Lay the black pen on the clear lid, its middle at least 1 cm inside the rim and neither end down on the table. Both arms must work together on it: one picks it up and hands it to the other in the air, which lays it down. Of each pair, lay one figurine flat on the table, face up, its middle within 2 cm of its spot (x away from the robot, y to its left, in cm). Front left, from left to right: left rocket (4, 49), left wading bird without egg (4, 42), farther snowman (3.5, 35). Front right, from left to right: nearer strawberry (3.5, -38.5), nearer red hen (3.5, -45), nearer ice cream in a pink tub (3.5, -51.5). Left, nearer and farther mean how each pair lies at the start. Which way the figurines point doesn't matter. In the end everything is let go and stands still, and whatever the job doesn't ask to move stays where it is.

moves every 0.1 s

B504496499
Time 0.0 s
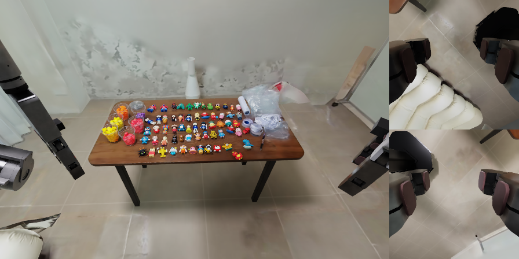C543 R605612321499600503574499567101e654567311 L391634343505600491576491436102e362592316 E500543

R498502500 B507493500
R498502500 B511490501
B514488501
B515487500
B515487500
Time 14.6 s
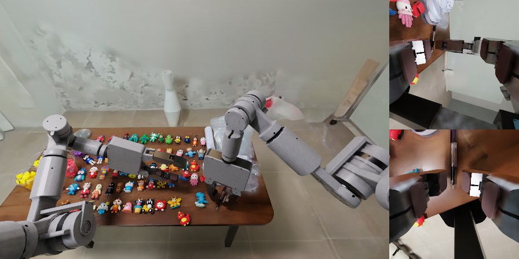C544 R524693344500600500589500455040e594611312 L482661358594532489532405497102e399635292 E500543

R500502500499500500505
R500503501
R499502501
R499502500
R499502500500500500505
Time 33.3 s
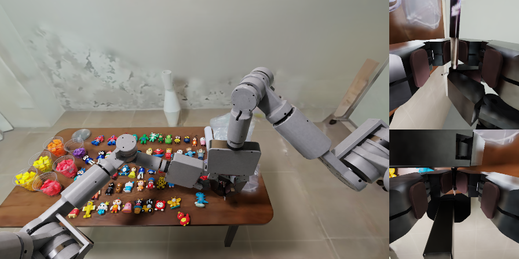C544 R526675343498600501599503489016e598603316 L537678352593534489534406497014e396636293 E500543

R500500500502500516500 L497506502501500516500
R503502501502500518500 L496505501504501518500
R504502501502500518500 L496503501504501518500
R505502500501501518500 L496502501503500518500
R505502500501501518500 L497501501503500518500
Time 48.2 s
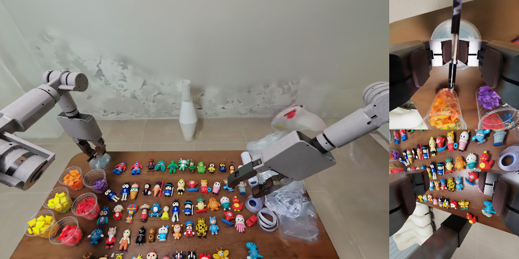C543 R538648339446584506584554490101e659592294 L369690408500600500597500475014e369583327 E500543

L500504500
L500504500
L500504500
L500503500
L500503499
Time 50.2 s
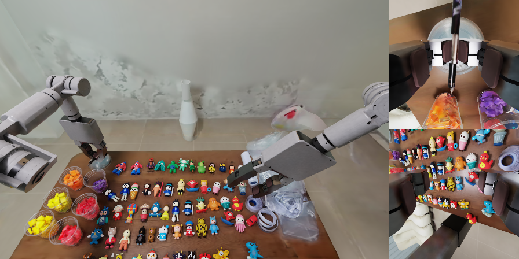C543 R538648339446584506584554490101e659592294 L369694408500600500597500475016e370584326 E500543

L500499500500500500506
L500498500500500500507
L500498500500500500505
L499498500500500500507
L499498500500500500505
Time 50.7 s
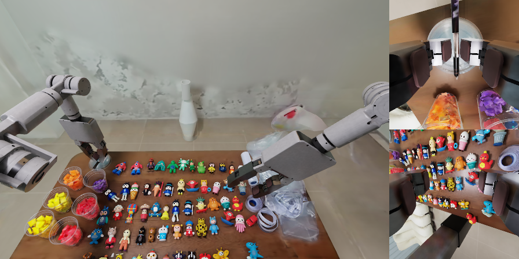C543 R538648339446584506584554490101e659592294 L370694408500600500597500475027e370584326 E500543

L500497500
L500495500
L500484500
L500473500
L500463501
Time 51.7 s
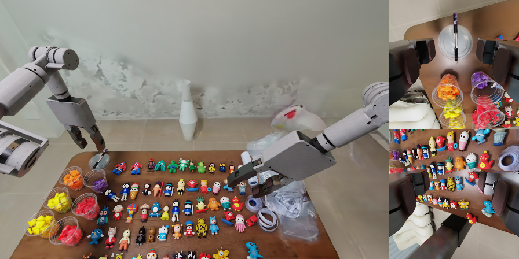C543 R538648339446584506584554490101e659592294 L369669409500600500597500474094e368574328 E500543

L500500500500500500511
hold
hold
hold
hold
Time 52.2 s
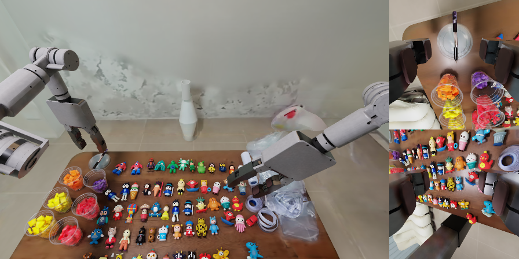C543 R538648339446584506584554490101e659592294 L369670408500600500597500475101e370576328 E500543

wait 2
L511505498500502501500e505511499
L537517493500507501500e520532497
L562529484500510501500e537552493
L572533476500509499500e545559487
L563529473500506498500e543552483
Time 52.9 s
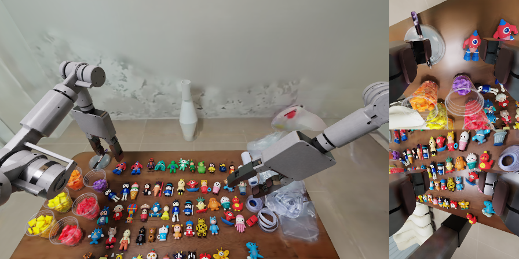C543 R538648339446584506584554490101e659592294 L393680401498600501593502463101e382594325 E500543

L540519478e530534486
L517508491e512513494
L505503498
hold
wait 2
L499501500500500499460
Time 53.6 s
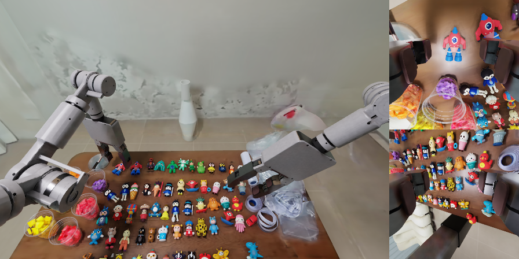C543 R538648339446584506584554490101e659592294 L400684397500600500592500461083e389602321 E500543

L500502501500500499460
L500502501500501500464
L500502500500502500471
L500502501500501500507
L500502501
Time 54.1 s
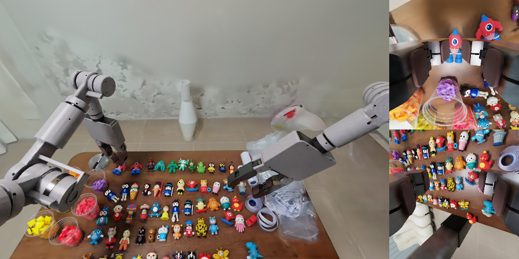C543 R538648339446584506584554490101e659592294 L400685397500600500592500460031e388602321 E500543

L500502500500501499500
hold
L500502500499501500500
L500503501
L500503500500501500500
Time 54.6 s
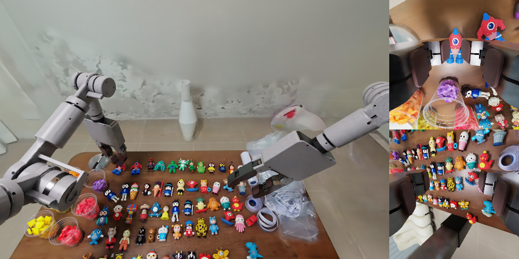C543 R538648339446584506584554490101e659592294 L400686397500600499591500459031e388602322 E500543

L500502501
L500502501500502500500
L500502500
L500502500
L501502501500501499500
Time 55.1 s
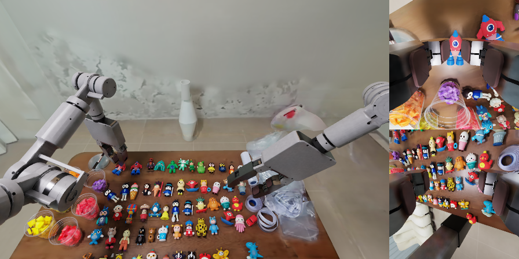C543 R538648339446584506584554490101e659592294 L401687398500600500590500457031e388602322 E500543

L500502500
L500502500
L500503500
L500503500
L500502500
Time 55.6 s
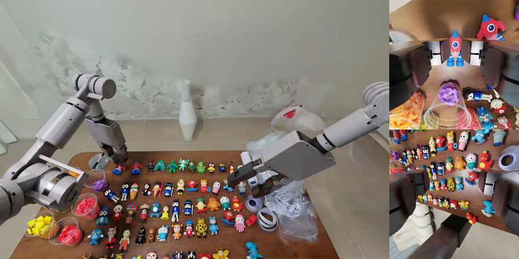C543 R538648339446584506584554490101e659592294 L401688398501600500590499457031e388602321 E500543

L500502500
L500503500
L500503499
L500502499
L500503500
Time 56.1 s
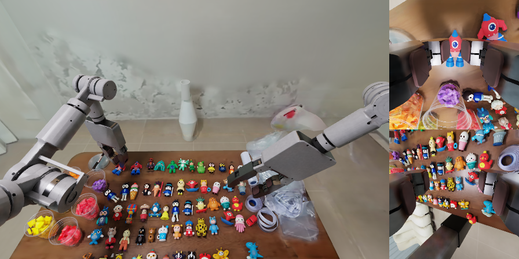C543 R538648339446584506584554490101e659592294 L401689398501600500590499457031e388603321 E500543

L500503500
L500502500
L500502500
L500503500
L500503500
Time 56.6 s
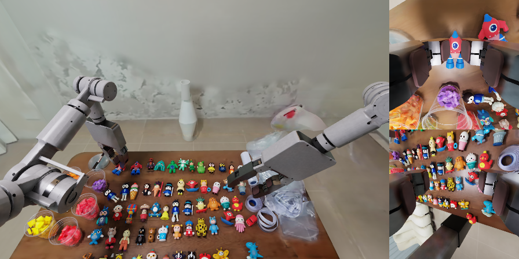C543 R538648339446584506584554490101e659592294 L401690398501600500590499457031e388603321 E500543

L500502499
L500502500
hold
L500501500
L500502500
hold
L500502499
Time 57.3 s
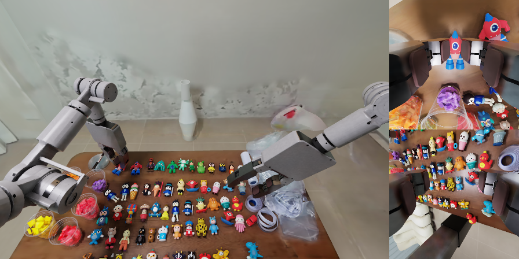C543 R538648339446584506584554490101e659592294 L401691398501600500590499457031e388603321 E500543

hold
L500502500
hold
L500501500
L500502500
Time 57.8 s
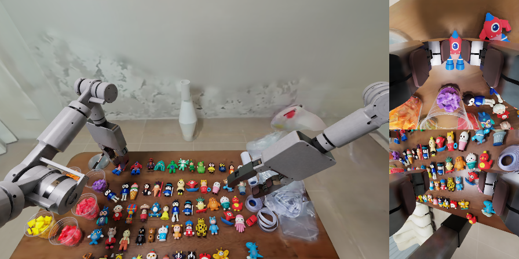C543 R538648339446584506584554490101e659592294 L401692398501600500590499457031e388604321 E500543

hold
L500501499
L500500500
L500500500
L500500499
L500498500
hold
L500500500
hold
L503500500500492500500
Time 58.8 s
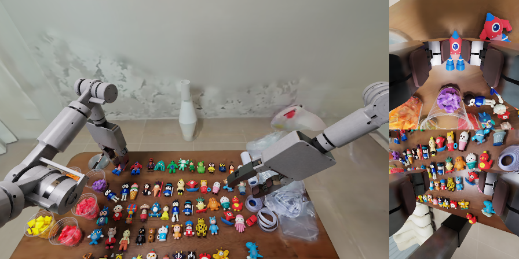C543 R538648339446584506584554490101e659592294 L400692398501600500591500459031e388604320 E500543

L506500500500484500500
L508500500500482500500
L507501500500482500500
L508501499500483500500
L508500499500483501500
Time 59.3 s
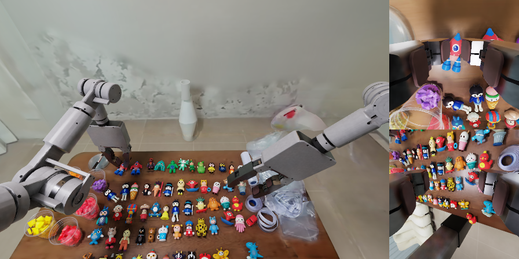C543 R538648339446584506584554490101e659592294 L403692399500600501600501492031e392604320 E500543

L505500500500490500500
L502500500
L500498499500500500506
L501495499500500500506e493497502
L500489500e492494504
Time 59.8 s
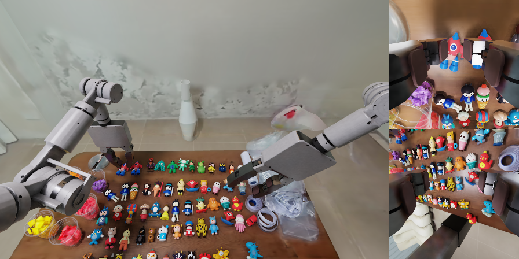C543 R538648339446584506584554490101e659592294 L405691397500600500600500497037e393604320 E500543

L497482501
L500484501500500500540
L501488501500500500540
L500489500500500500536
L500489500500500500523
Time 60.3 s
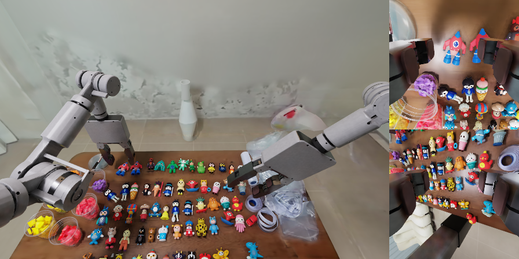C543 R538648339446584506584554490101e659592294 L404684397500600500600500497096e392601322 E500543

L500494501500500500507
L500498501
hold
L500501500
L500500500
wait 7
Le500500500
L500500500500496500500e500501500
L500501499500492500500e501501499
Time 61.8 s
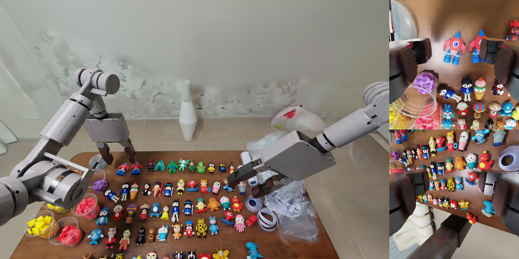C543 R538648339446584506584554490101e659592294 L404683398500600500600500501100e392601322 E500543

L501500499500489500500e501502499
L501500499500486500500e502502499
L501501498500483500500e502503498
L501501498500480500500e502503498
L501500498500479500500e502503498
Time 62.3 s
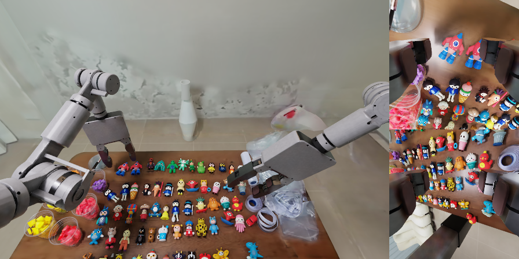C543 R538648339446584506584554490101e659592294 L404683397500600500594500534100e393602321 E500543

L501500497500478500500e502503498
L501501497500476500500e503504498
L501501497500475500500e503504498
L501501497500476500500e503503498
L500501497500475500500e503503498
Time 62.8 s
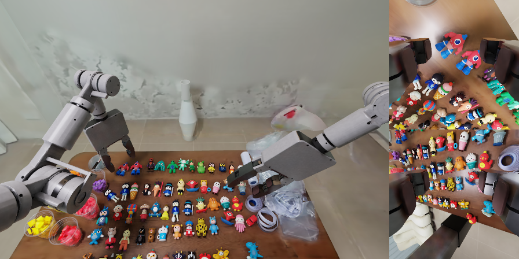C543 R538648339446584506584554490101e659592294 L405683396500600500568500573100e395604320 E500543

L500500497500476500500e503503498
L501500498500477500500e502503498
L501501498500478500500e502503498
L500501497500480500500e502503498
L501501497500482500500e502503498
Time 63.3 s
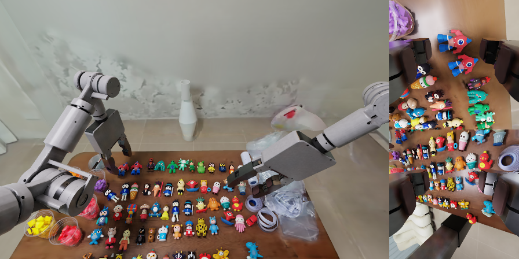C543 R538648339446584506584554490101e659592294 L405683394500600500531500595100e396606319 E500543

L500501498500485500500e502502498
L500500499500488500500e501502499
L501500499500492500500e501501499
L500500499500496500500e501501499
Le500501499
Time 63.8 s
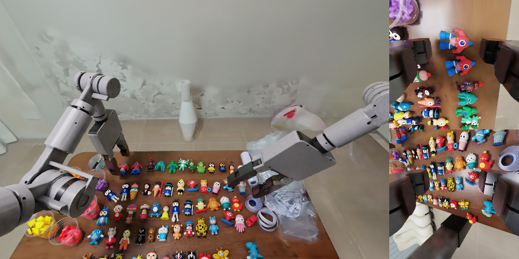C543 R538648339446584506584554490101e659592294 L405683394500600500515500599100e396606319 E500543

hold
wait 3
L501504500
L501508501
L500509501
L500505500
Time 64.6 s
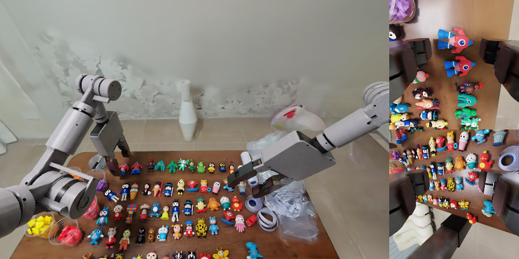C543 R538648339446584506584554490101e659592294 L405686394500600500515500599101e396607318 E500543

L500505499e491503499
L500508500e490503499
L498507500
L499505500
L499504500
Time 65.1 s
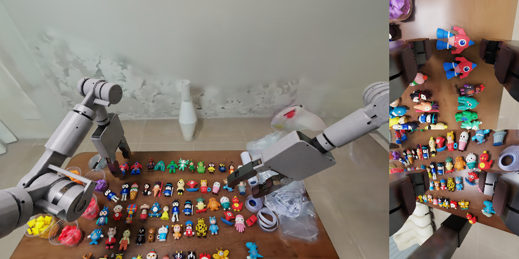C543 R538648339446584506584554490101e659592294 L406689394500600500515500599101e394608318 E500543

L499505500
L500505500
L500504499
L500505500e492502499
L500505500e491501499
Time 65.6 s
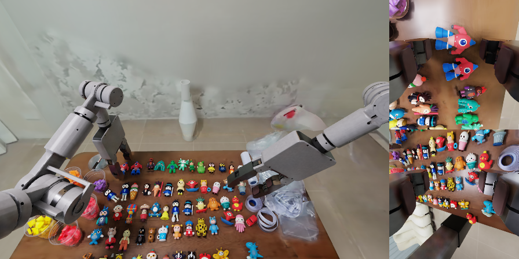C543 R538648339446584506584554490101e659592294 L406692394500600500515500599101e393609317 E500543

L498504500
L499505500
L500505500
L500505499
L500504500
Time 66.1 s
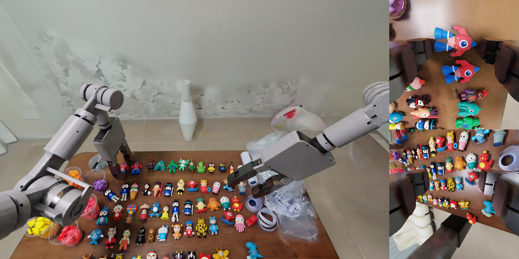C543 R538648339446584506584554490101e659592294 L406694394500600500515500599101e392610317 E500543

L499503500
L499503500
L500502500
hold
L500501500e494500500
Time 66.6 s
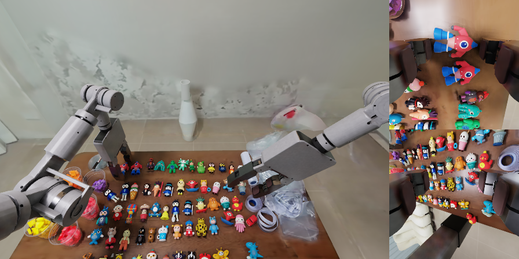C543 R538648339446584506584554490101e659592294 L406695394500600500515500599101e391610317 E500543

Le493500500
L498501500
L499502500
hold
L500500500
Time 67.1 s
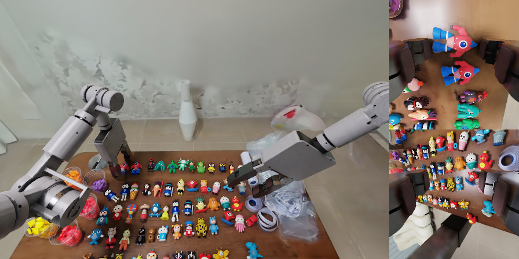C543 R538648339446584506584554490101e659592294 L406695394500600500515500599101e390610317 E500543

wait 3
L499499499
L499498499
L499499499500500500460
L500500500500500500460
L500500500500500500487
L500501500
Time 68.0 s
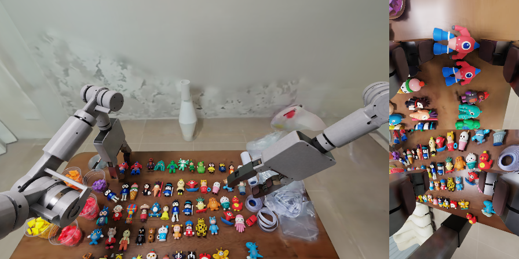C543 R538648339446584506584554490101e659592294 L406695394500600500515500599066e390610317 E500543

hold
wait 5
L499495500
L500490500
L500475501
L500461501
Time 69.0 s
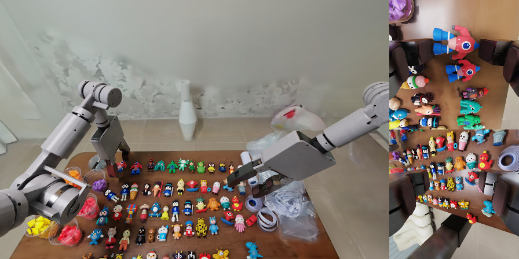C543 R538648339446584506584554490101e659592294 L405689393499600499515501599066e390608318 E500543

L501456502
L501457502
L501457502
L500457502
L500475502
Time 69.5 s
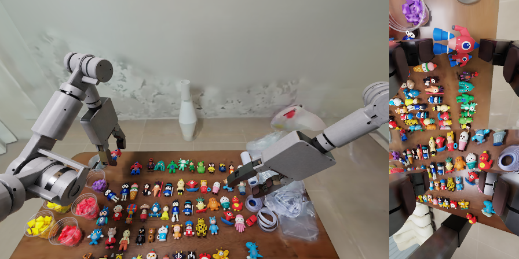C543 R538648339446584506584554490101e659592294 L405667393500600500515500599066e391598324 E500543

L501492502
hold
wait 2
R499501504500501499500e497501503
R496506516500503498500e488504509
R491512531500504498500e477509517
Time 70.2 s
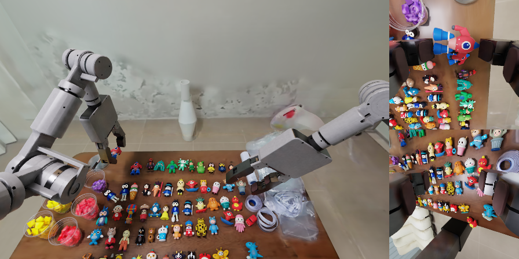C543 R537650345448585509584552487101e655593298 L405666394500600500515500599066e391597324 E500543

R486518541498506496500e465512524
R483524545497507494500e453512530
R477529542497507493500e444512531
R475534535495507490500e436509530
R474536526494506488500e429504529
